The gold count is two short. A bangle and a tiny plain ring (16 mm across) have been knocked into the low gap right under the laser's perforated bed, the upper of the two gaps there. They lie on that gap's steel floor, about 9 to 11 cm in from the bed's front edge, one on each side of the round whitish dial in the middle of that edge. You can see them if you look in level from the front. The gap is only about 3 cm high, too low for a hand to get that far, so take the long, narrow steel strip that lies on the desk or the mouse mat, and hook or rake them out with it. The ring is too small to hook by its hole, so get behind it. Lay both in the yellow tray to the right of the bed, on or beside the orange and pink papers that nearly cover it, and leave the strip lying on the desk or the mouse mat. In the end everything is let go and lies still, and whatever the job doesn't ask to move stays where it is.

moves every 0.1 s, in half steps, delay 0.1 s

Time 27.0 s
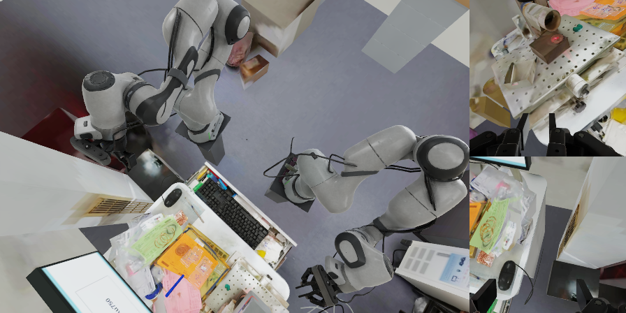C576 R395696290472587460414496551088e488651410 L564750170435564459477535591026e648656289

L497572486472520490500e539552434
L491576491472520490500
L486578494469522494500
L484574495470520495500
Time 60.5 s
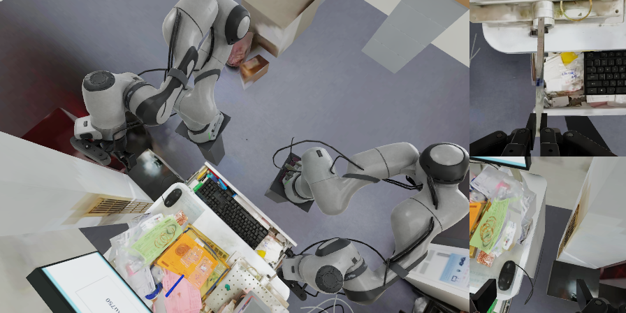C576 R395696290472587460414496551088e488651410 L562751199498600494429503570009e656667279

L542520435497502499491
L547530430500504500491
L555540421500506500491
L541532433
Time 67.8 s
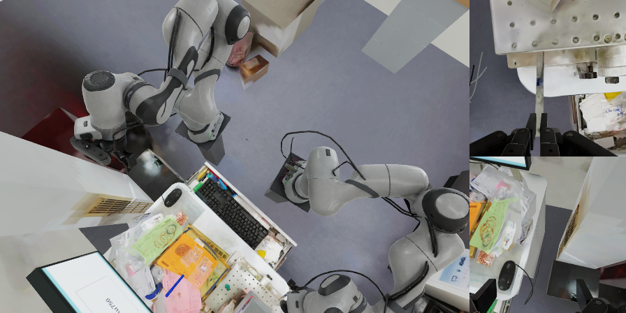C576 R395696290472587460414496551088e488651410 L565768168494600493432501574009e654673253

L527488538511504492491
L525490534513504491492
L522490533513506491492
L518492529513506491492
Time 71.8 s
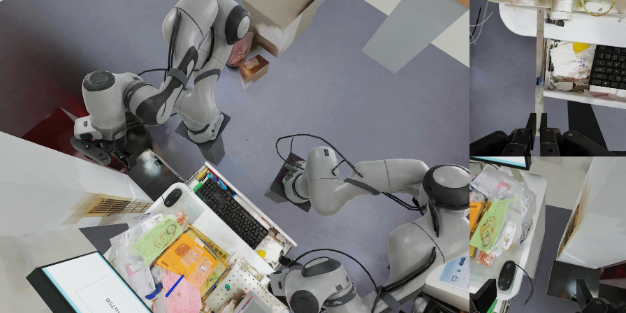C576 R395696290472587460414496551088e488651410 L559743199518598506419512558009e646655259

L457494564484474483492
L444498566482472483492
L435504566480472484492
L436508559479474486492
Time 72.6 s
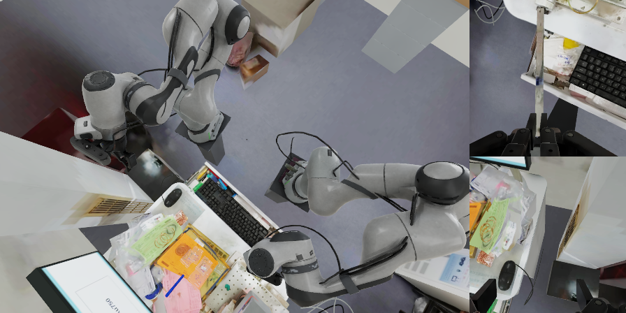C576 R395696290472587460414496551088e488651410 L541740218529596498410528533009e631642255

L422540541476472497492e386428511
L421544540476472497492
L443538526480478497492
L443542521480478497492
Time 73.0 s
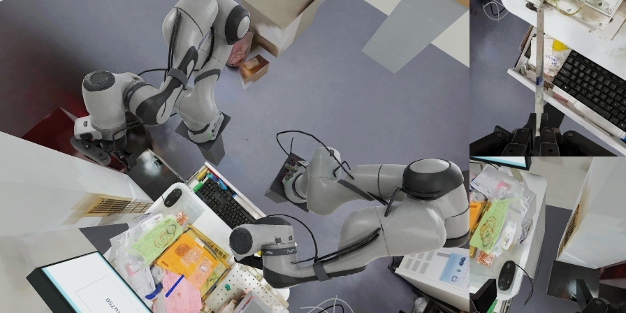C576 R395696290472587460414496551088e488651410 L530743225530595493407531518009e618634255

L434546517478476501492
L422548519477472503492
L437540513480478501492
L436546511480478501492
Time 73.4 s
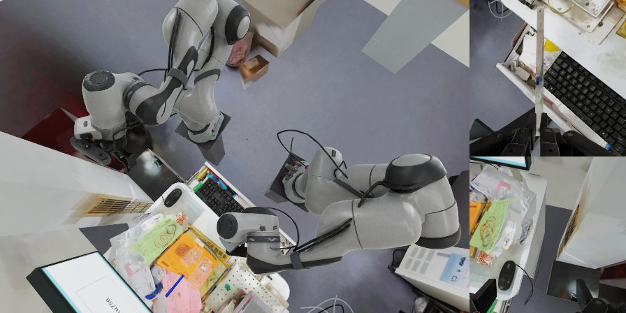C576 R395696290472587460414496551088e488651410 L519749230530595488405531504009e604628256

L430552508480476504492
L422558510479474507492
L439550505481480503492
L438554503480478504492
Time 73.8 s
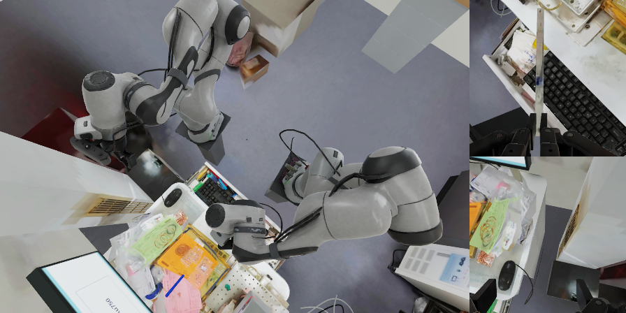C576 R395696290472587460414496551088e488651410 L511754233529595484404528493009e591625259

L433560502480476506492
L424568502481474510492
L442558497483480507492
L440562493481478508492
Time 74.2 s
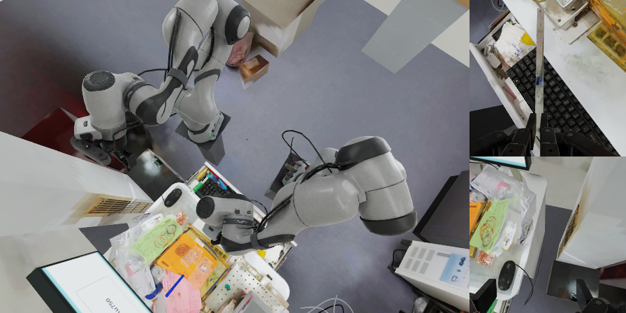C576 R395696290472587460414496551088e488651410 L501760236527594481405523481009e577623265

L435566494482476509492
L429574495482474512492
L445564491484480508492
L444568489484478508492
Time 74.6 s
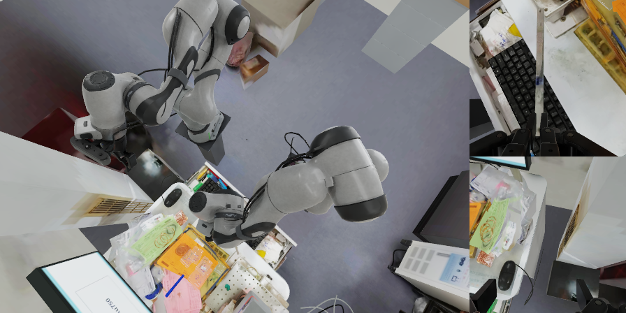C576 R395696290472587460414496551088e488651410 L491767238524595478406517469009e563625272

L442572488484476513492
L434578487485474515492
L449568484486478512492
L457568482487482509492
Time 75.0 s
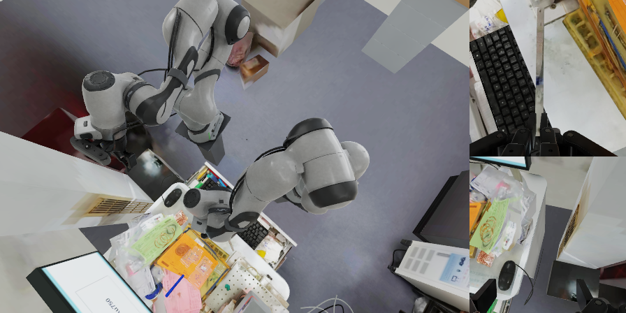C576 R395696290472587460414496551088e488651410 L482775239521595475409509459009e550629278

L465566480489484508492e426542519
L469562480491484509492e434538512
L476558481493486508492
L482550478495488507492
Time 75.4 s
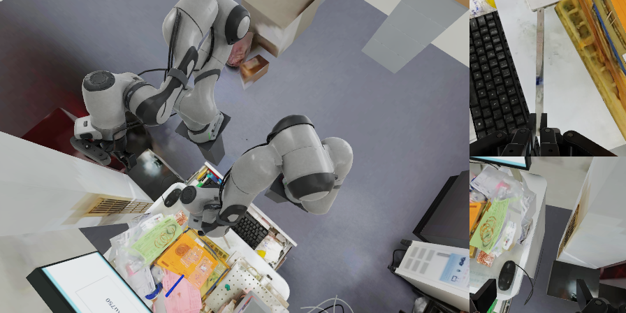C576 R395696290472587460414496551088e488651410 L476782239519594472412504452009e541634283

L487542480497490506492
L495538482497492504492
L500536482499494503492
L504536482499494503492
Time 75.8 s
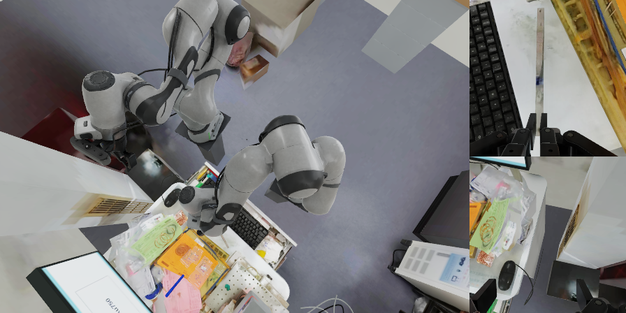C576 R395696290472587460414496551088e488651410 L473786239518594472414501450009e537637284

L505538484
L507538483
L508534485
L508528485
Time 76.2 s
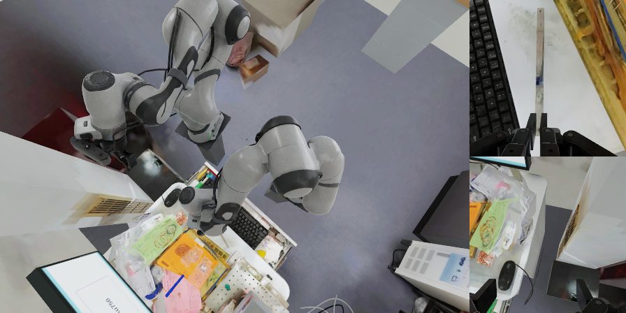C576 R395696290472587460414496551088e488651410 L473789238518594472414501449009e534638285

L507522483
L505518484499496503519
L506516486499496503519
L507516487499498503518
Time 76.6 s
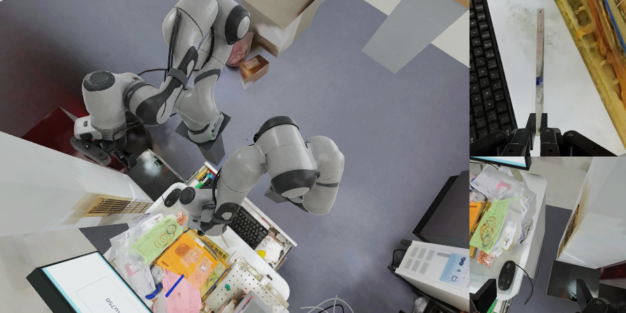C576 R395696290472587460414496551088e488651410 L473790238518594472414501449014e533639285

L507512492500498500509
L507506496
L505502502
hold
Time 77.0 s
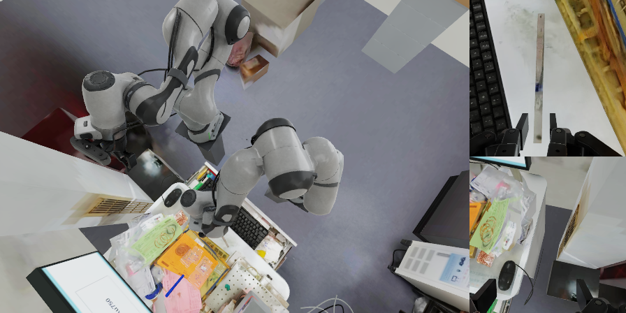C576 R395696290472587460414496551088e488651410 L474792236518594472415501447028e532640284

L501498502
L501496502
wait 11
L504500500
L504500500
L504500500
hold
hold
hold
hold
L506470494501504502500
L513444491
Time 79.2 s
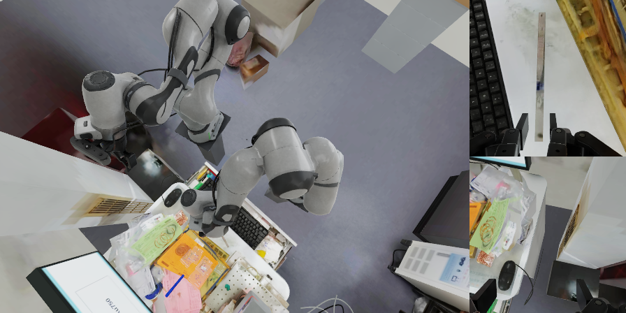C576 R395696290472587460414496551088e488651410 L474792237518594472415500448027e534639283

L536432479507514501500
L559432471512520501500
L579440465516526500500
L569456472516520500500
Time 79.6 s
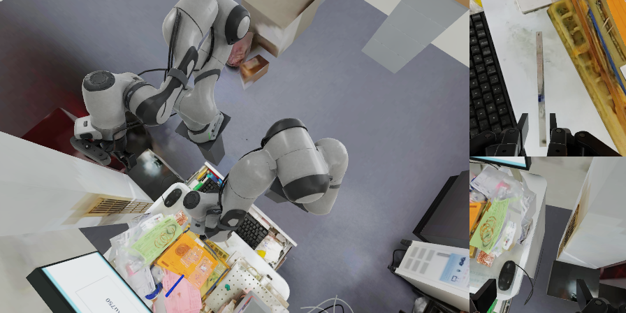C576 R395696290472587460414496551088e488651410 L479783232515595472410501456027e542633280

L569462472517522502500
L568464471515526503500
L572464464516530505500
L557470472514524506500
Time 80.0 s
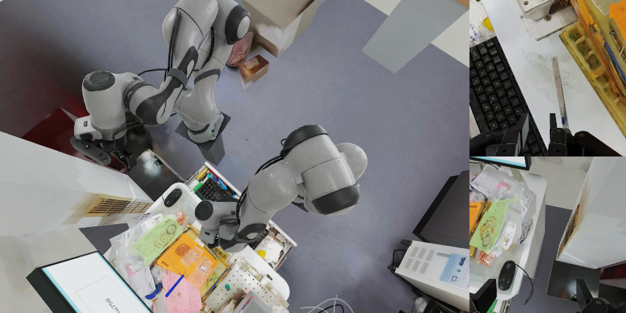C576 R395696290472587460414496551088e488651410 L491778227514596477406506466027e554628273

L559472471515524508500
L563472469514528509500
L569472463515530510500
L555474471512524510500
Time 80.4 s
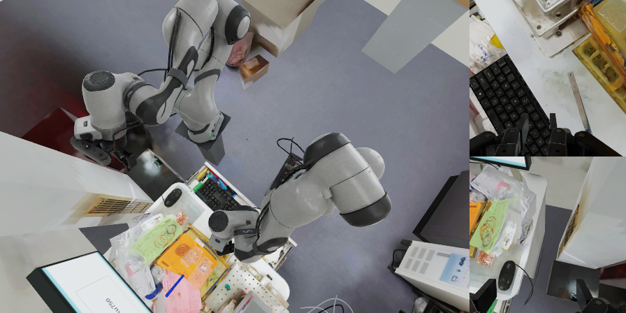C576 R395696290472587460414496551088e488651410 L502775223512598481402508479027e566625267

L557474470515524510500
L559476466515526510500
L570476461514528509500
L558480465511522508500
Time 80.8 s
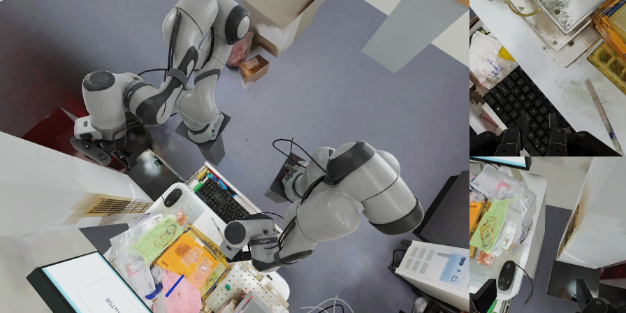C576 R395696290472587460414496551088e488651410 L512773218508599487401507492027e580624262

L562480463509522509500
L567480460508526507500
L575480453510528506500
L582482450510528506500
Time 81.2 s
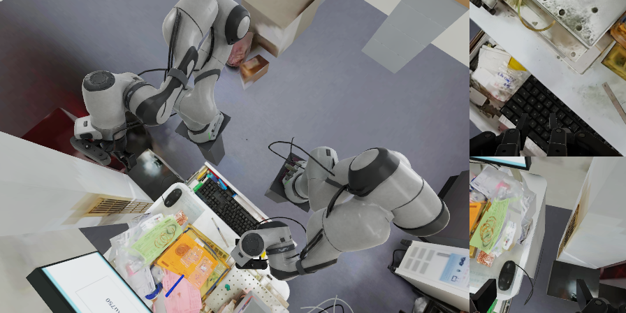C576 R395696290472587460414496551088e488651410 L521771213504599490400504505027e593625261

L584482444510528506500e596518510
L578484447508526507500e584518514
L576488444506528506500
L578492438506530506500
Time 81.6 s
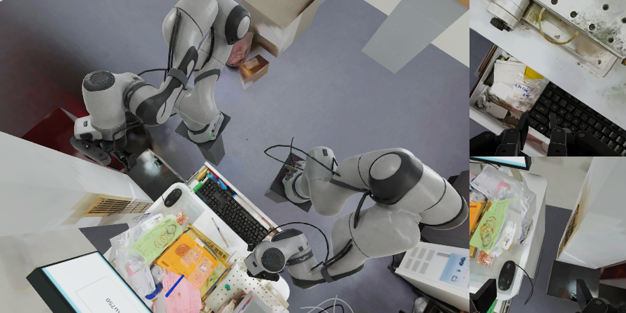C576 R395696290472587460414496551088e488651410 L533770207500600495402501520027e605627261

L573494441503526505500
L573496432502526504500
L572496423500528504500
L568496419499526503500
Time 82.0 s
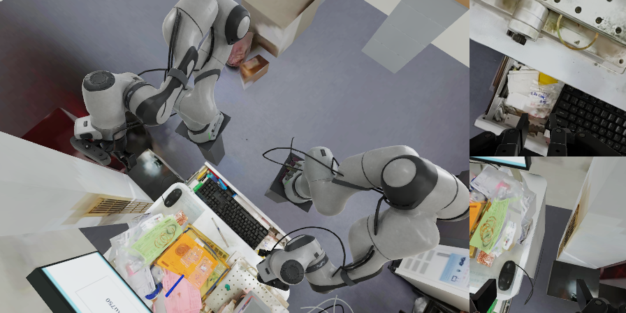C576 R395696290472587460414496551088e488651410 L541771202496600497405497532027e612629262

L566498406495526503500
L560500396492528502500
L556502389490530503500
L543504377486528503500
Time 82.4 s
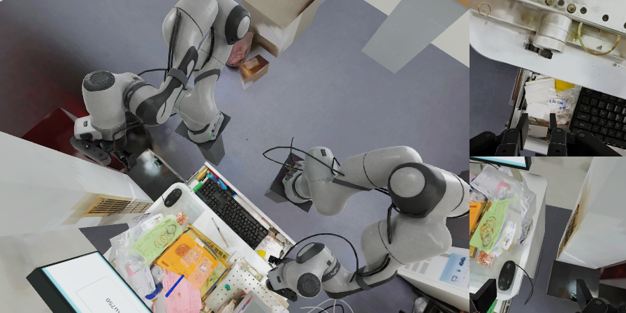C576 R395696290472587460414496551088e488651410 L550772193493600498411494545027e616631260

L534504369484528504500
L528504370481526503500
L524498392484518500500
L516494398483514498500
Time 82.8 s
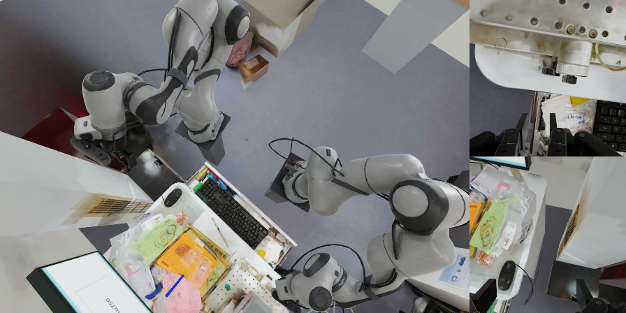C576 R395696290472587460414496551088e488651410 L554775180488599495419493558027e617634252

L512492403483512498500
L510490404482512500500
L511488410484510500500
L512486416485508501500
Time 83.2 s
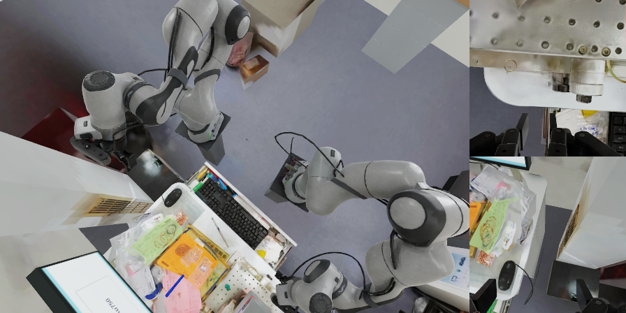C576 R395696290472587460414496551088e488651410 L554776174488599492423495563027e616635248

L511486422487506500500
L511486426487504500500
L512484428487504500500
L512484428487504500500
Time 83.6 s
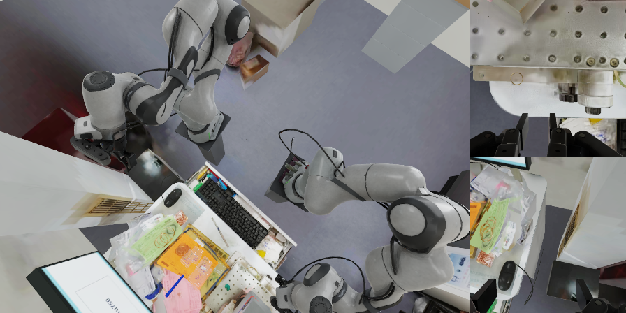C576 R395696290472587460414496551088e488651410 L553777169487599491425496566027e617637244

L512482428487504500500
L513482432488502502500
L513480439488500502500
L515480442489500501500
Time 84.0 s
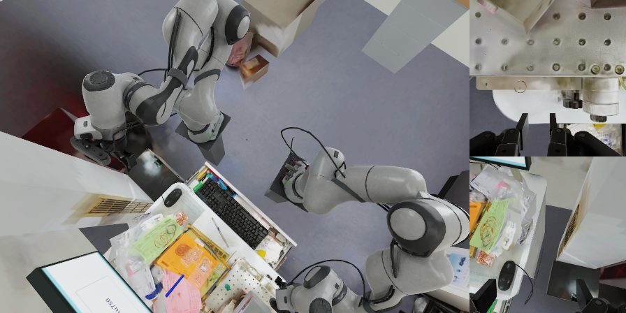C576 R395696290472587460414496551088e488651410 L553778167486598490426497568027e617638243

L515480447489500501500
L515478447488500499500
L517478446490498498500
L515482456492498498500
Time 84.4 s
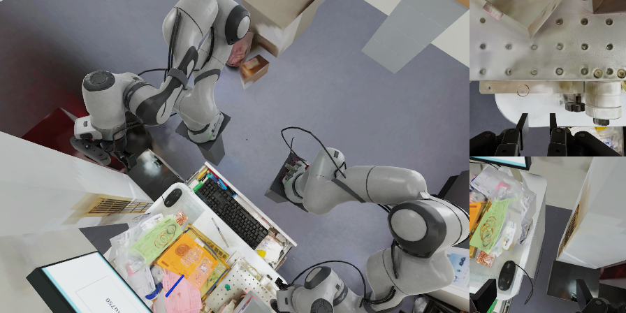C576 R395696290472587460414496551088e488651410 L553777165485598488427497568027e617639242

L511488469495500498500
L506494486
L503498496
hold
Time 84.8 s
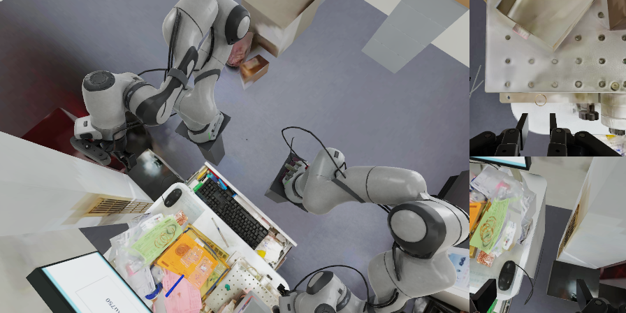C576 R395696290472587460414496551088e488651410 L554775160485598485427500568027e617639242

L502500504
L502500504
L502500504
L502500504
L502500504
L502500504
L500500504
L500500504
L498500505
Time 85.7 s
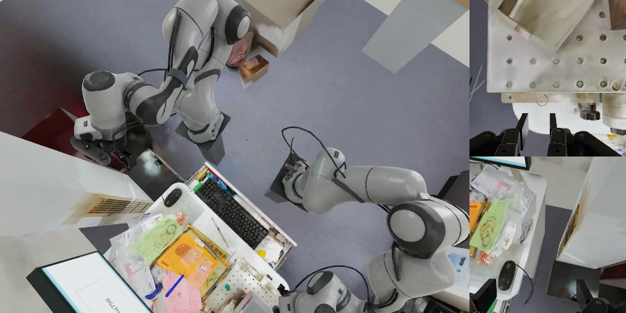C576 R395696290472587460414496551088e488651410 L555775160486598485427500568027e617638242

L498500505
L498500505
hold
hold
hold
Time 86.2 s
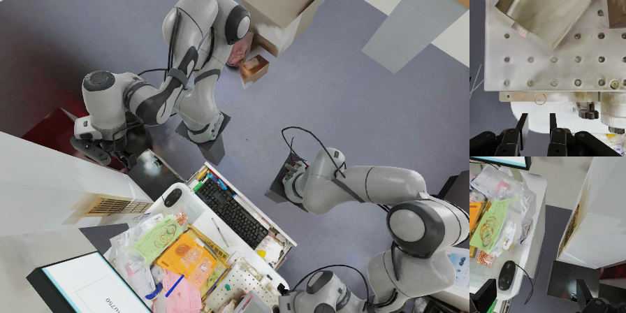C576 R395696290472587460414496551088e488651410 L554775160486598485426500568027e617638242

hold
L494504492
L488510486
L483514482
L483514477
L484514474
L487516475
